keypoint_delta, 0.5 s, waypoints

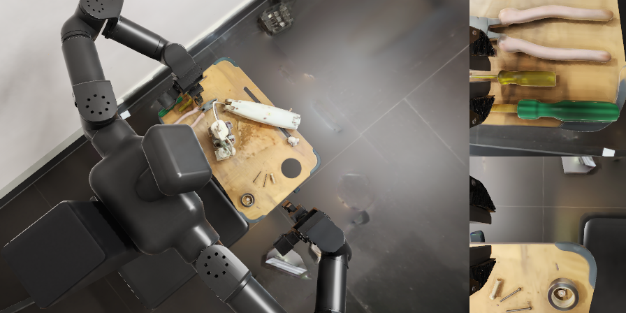R 205 1351 -31, -13 98 15, -65 -20 73, 25. L -153 1430 411, -1 100 0, -67 0 74, 12. Camera 1460, 0 99 12, 100 0 0

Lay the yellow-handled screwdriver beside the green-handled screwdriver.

R500500500500500500500500500 L502424502477500529528499473
